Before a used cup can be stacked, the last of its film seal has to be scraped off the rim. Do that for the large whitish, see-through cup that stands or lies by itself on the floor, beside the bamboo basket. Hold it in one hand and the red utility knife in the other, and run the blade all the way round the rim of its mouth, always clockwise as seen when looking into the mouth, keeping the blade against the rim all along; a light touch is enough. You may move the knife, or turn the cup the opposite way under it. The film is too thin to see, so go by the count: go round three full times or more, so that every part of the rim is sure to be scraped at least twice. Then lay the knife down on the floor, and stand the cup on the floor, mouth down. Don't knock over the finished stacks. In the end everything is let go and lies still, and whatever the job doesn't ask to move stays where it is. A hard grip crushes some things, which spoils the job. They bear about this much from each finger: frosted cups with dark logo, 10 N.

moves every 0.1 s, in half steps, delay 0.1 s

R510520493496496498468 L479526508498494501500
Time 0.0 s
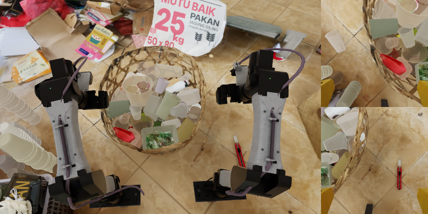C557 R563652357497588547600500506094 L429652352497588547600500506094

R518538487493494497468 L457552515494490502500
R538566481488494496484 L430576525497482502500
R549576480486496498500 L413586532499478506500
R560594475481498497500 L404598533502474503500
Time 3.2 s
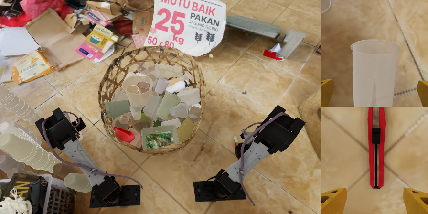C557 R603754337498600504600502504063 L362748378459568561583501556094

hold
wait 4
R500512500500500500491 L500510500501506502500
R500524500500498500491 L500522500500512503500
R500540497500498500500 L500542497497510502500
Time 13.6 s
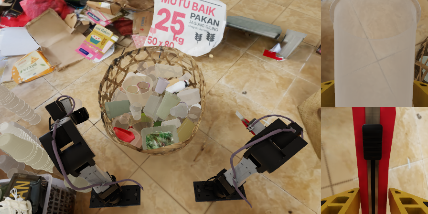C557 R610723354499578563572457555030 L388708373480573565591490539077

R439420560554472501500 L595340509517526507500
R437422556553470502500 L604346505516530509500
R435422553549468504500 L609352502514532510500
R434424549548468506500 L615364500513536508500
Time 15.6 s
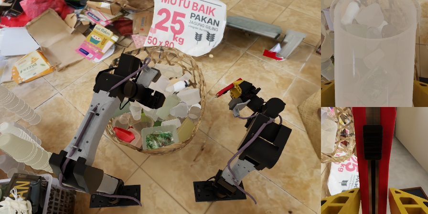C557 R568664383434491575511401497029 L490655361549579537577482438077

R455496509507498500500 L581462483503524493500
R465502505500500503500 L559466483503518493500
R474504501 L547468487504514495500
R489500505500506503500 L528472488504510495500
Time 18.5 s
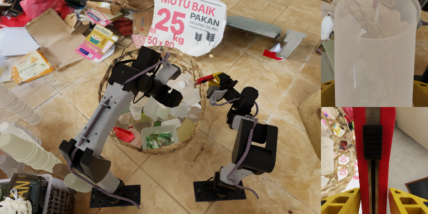C557 R547663393441491580530405512029 L505649358557577529565479427077

R467494474496510508500
R474492474500506503500
R477490474502502499500
R487492482
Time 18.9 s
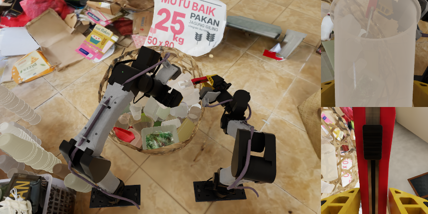C557 R541662390444492582534407514029 L505649358557577529565479427077

R495492486
R500494490
R498496490
R498494490
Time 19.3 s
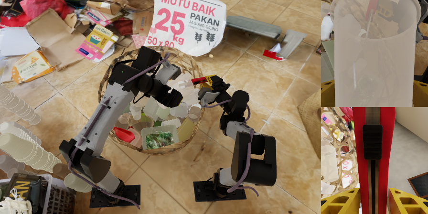C557 R540662389444492582534407514029 L505649358557577529565479427076

R498494490
R499494491
R499498496
hold
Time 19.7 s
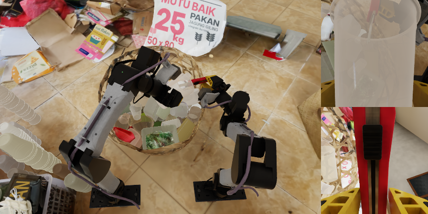C557 R540661388444491583534407513029 L505649358557577529565479427076

hold
hold
hold
hold
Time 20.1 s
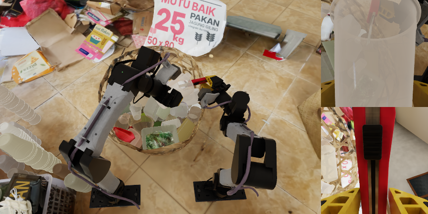C557 R540661388444491583533407513029 L505649358557577529565479427076

R508502497502502496500 L498502504501500502500
R517504493505506494500 L496502505504500502500
R525514487506508491500 L496502505
R535518483508512490500 L496502508506500505500
R542512476510516486500 L495504511506500505500
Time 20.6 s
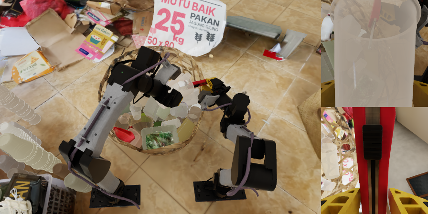C557 R541664386446493584531406512029 L505649358557576530565480427076

R543504470510518483500 L494504512506500505500
R541478464516516477500 L496504512508500504500
R538464461519514472500 L495502513509500506500
R537436459526514464500 L495502513509500506500
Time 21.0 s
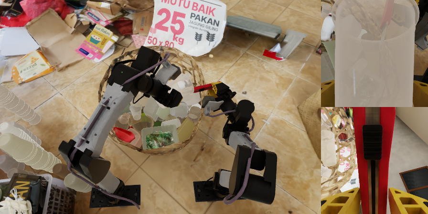C557 R547663381453492588524403505029 L505649358557577530565480427076

R536420458527512459500 L493502515509500506500
R522410475528506456500 L493502517509500506500
R505394494533500453500 L491502519509498506500
R489390512533492453500 L491502519509498506500
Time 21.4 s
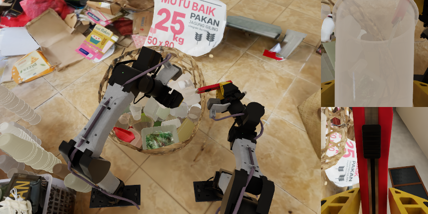C557 R553654375459492591508400495029 L506649358557577530564482426076

R482396523532488455500 L491502519509498506500
R469400532532480458500 L493502517509500506500
R457414540527474462500 L493500517509500506500
R449426546522466465500 L493502515508500504500
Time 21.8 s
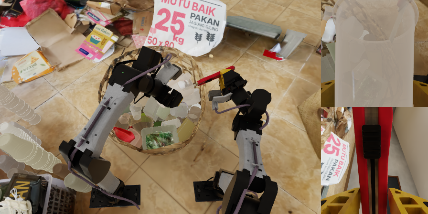C557 R550640379452489587488403481029 L505649359555577532565485425076

R446434548520462469500 L495502513505500504500
R441446551516458477500 L494502512
R437458554510454483500 L492504510504498502500
R437474556501454492500 L492502510505498504500
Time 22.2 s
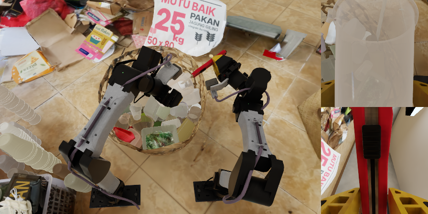C557 R542632388436491576480406472029 L505649360555577534564487425076

R440484557496452498500 L492504510
R441500556489454505500 L491506509
R444512556482456510500 L493504507
R447530554475460517500 L493504507502498503500
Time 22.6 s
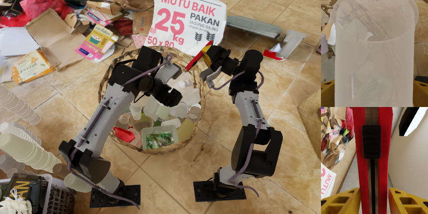C557 R533633399421494561485405472029 L505649360554577535565489425076

R451542552469464522500 L492504510
R460568548458470527500 L492504510503498505500
R466584546451478532500 L494504509
R481590535451486534500 L497502507
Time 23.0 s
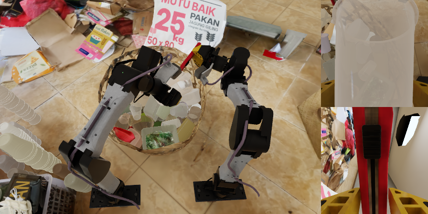C557 R526640406413493549497402481029 L504649361553577536566491425076

R493598529448494537500 L499502506504502502500
R512604514446504535500 L501502504
R523604506448510534500 L501502504
R534586493457518533500
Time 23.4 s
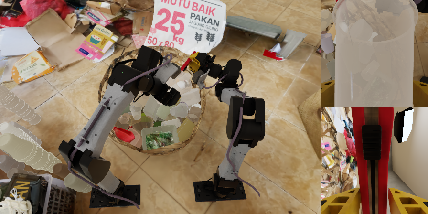C557 R524654408413487547514401499029 L503649362551577538566494425076

R541572486463524531500 L501502502501502502500
R550570477467532526500 L500502503
R558560471474538518500 L501502504
R564536462485542510500 L501502504503502500500
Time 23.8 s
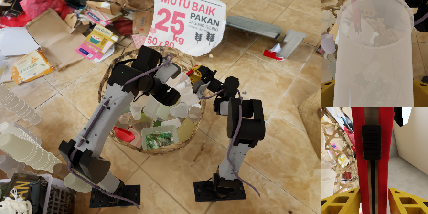C557 R527665403419485557527405514029 L503649362550577539566495425076

R569516459492546503500 L501502504
R571498455499546496500 L501502504
R572490452505546489500 L500504503501500502500
R569478452510544483500 L498504504
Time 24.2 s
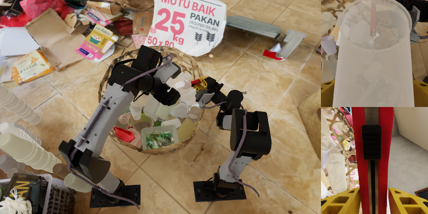C557 R537672393435490575534407517029 L503649363550577540565497424076

R566470451511544478500 L498504504501498502500
R562444456521538471500 L496504505502498503500
R560422460529536465500 L496504505
R549408466531528461500 L496504505
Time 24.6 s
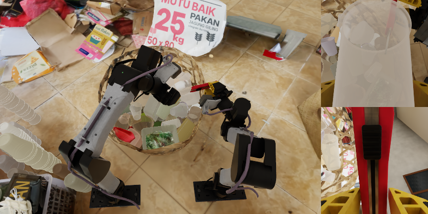C557 R544668385449493586528405509029 L503649363551576540565497424076

R540406467530522459500 L496504505502498503500
R524400478531514457500 L495504506
R511388492534506454500 L495504506503498505500
R497384510536496453500 L495502506503498505500
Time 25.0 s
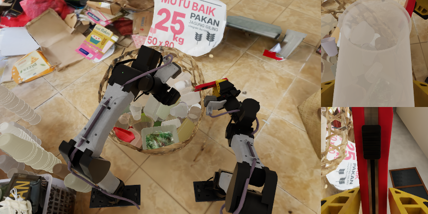C557 R550655379458493590508400496029 L503649363550576540564498424076

R486390522532490455500 L493502505503498505500
R473398531532482458500 L493502505
R462406536528476461500 L495502503
R449420543525468466500 L495502503502498503500
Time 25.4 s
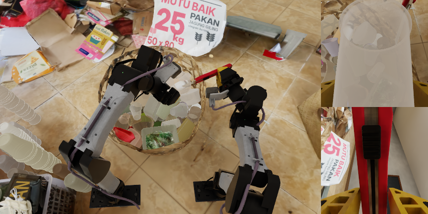C557 R549642382455490589490402483029 L503649364549576542565500424076

R443426545523462470500 L495502503
R438440548517458476500 L495502503503498505500
R435452550511454480500 L495502503
R435466553505452489500 L497502502
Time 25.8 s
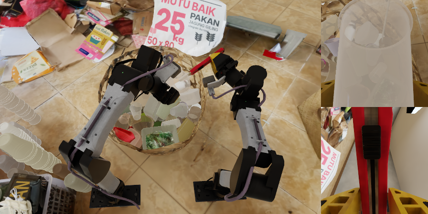C557 R541632391438491578479406473029 L502649365548576543565502424076

R436474555499452496500 L498502501502502503500
R437490554491452504500
R440502554486454508500 L500500500
R445520553477458516500 L501500502501502502500
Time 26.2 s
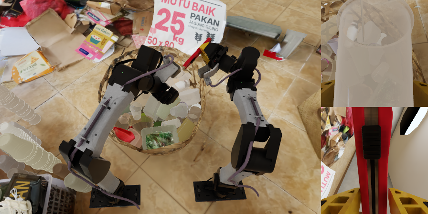C557 R533631401424494565482406470029 L501649365546577545565504424076

R447532554471462521500 L501500502
R456558548461468528500 L501500502501502502500
R462582546453474530500
R476592539450484533500 L501500502501502502500
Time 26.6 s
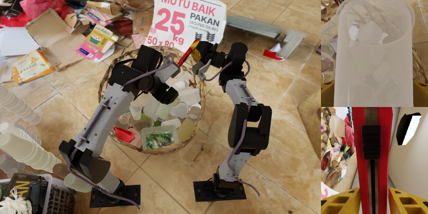C557 R524640410413493549497402480029 L501649366545577546565506425076

R488600535446492535500 L501498502
R507600517449500536500 L504498502503502500500
R523602508449508536500 L502498503
R534590496454516535500 L502498503
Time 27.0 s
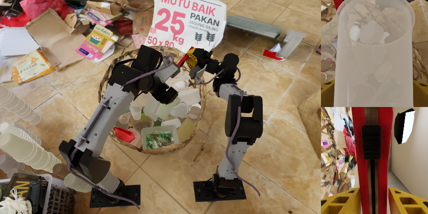C557 R521652412412487547512401496029 L500649366544577546565508425076

R540574487460522533500 L501500502501502502500
R551568482465530527500 L500498503
R560558475470536523500 L501498504503502500500
R566534466483542514500 L502498503
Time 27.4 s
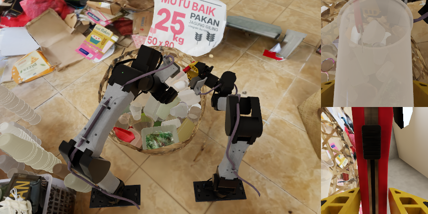C557 R525666407419486557526404514029 L500649367543577547565509425076

R569518459490546507500 L502498503503502500500
R567502456496544501500 L502498503
R561492455500540497500
R551484464503534493500 L503500500
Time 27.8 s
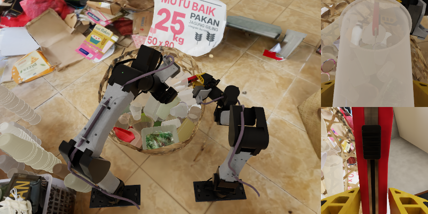C557 R533671398433490574533407517029 L500649367543577547564510424076

R543484470503528493500 L503500498499500498500
R532484480504520495500 L502502496
R524486486503512498500 L504502495496500498500
R519494496502508499500 L504502495
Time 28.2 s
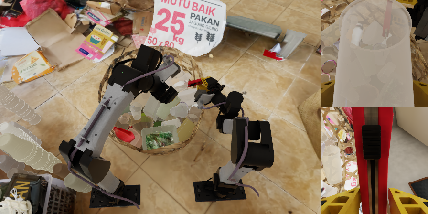C557 R537669393441491580532406513029 L500648367544576548564511424076

R516496501 L504502495
R514498502 L504502495
R514498502 L504502495
R514498502 L504502495
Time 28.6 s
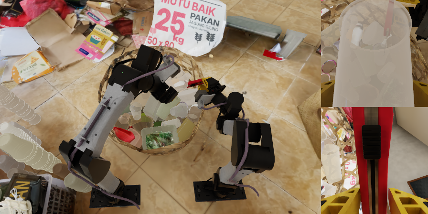C557 R538669392442492581532406513029 L500648367544576548564511424076

R514498502 L504502495
R508498501 L504502495
R506498501 L502502496
hold
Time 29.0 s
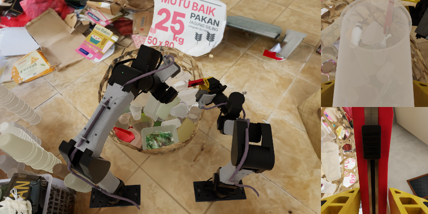C557 R539669392444492582532406512029 L500648367544576547564510424076

hold
hold
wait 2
R505496497502504499500
R511492495504508495500
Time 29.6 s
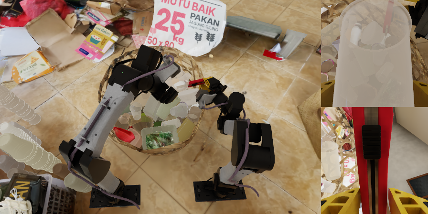C557 R539669392444491582532406512029 L500648366544576547565509424076

R523484484506516488500 L498500501
R530480477507522483500
R535444470517526476500 L498500504501500502500
R540414470526526467500 L498500504
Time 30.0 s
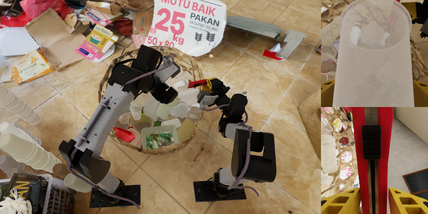C557 R542665389450493586527404508029 L500649366544577547565509424076

R534402471530520462500 L498498504502500503500
R524400476530514459500 L498498504
R504396492531504457500 L497498507505500504500
R488390504532498455500 L497496510505500504500
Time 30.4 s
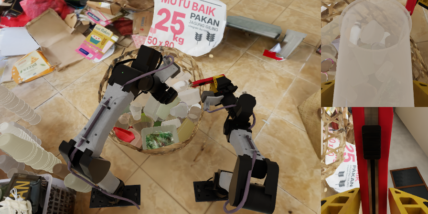C557 R547656383457492590514401498029 L500649366544577546565509424076

R474392516532490458500 L495498511506500505500
R464398522530484459500 L495496511506500505500
R453406530527476462500 L494496512509500506500
R439412535524468464500 L494496512509498506500
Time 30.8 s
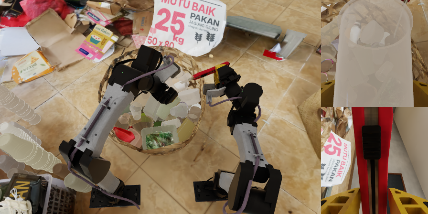C557 R547640386455490589491402484029 L500649366544577546564509424076

R432424538521462468500 L494496512507498507500
R427432539519456472500 L492498513507498507500
R423448544512452479500 L492496513509498506500
R420456546509450484500 L494496512508500504500
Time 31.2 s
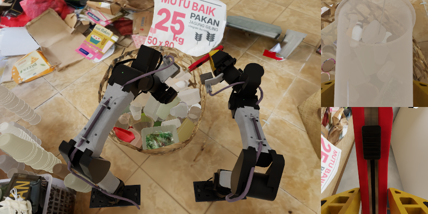C557 R540631393441491580479406474029 L500649367543577548565511425076

R420470546500448493500 L494498509506500505500
R421482548494448499500 L495498506506500505500
R425500550487450506500 L496498508506500505500
R426512552481452511500 L495498506505502504500
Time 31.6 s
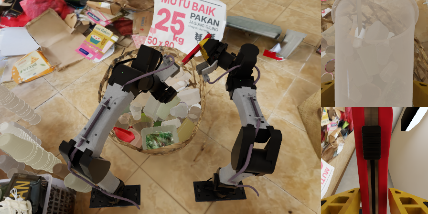C557 R531628403425493566482406470029 L499648368541576550565514425076

R431528551473456517500 L498498504505502504500
R434536549471460521500 L501498504505502504500
R441562544460466526500 L499498506505502504500
R447588542450470530500 L497498507505502504500
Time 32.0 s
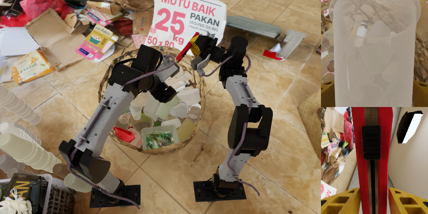C557 R524632411416494554492403476029 L499648368540576550565515425076

R459598536447480532500 L499498506504504502500
R470604533446488535500 L502498503504504502500
R489602515448498534500 L502498503
R505602507448504534500 L502496503504502502500
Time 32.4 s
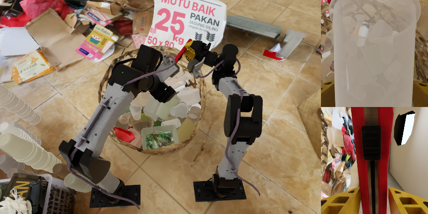C557 R519644416412488546509401492029 L498648369539576552564518426076

R517594496452512533500 L502496503
R522584490456516531500 L501496504
R531580481459524529500 L499496506504500502500
R540566474467530523500 L499496506
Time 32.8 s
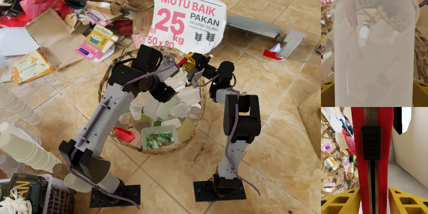C557 R521658412417485553523403509029 L498648369538576552564519425076

R549544466477536516500 L501496504
R551526462487540509500 L501496504504500502500
R555508457492542503500 L499496506
R556500454498542497500 L497496507
